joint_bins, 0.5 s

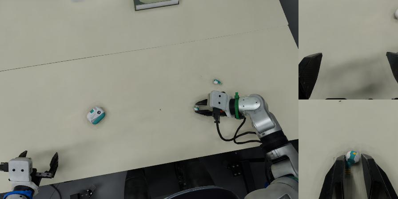R joints -17 -44 13 10 14 7 63, 274 -136 10, 27 76 -60, 94 -34 -1, 18. L joints 21 47 37 -6 -28 27 -46, 228 355 68, 80 -18 -58, -27 -96 -7, 81. Camera 132 39 763, 26 -3 -96, -21 -98 -2

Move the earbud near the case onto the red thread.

127 128 128 128 128 128 128 0 128 128 128 128 128 128 128 255
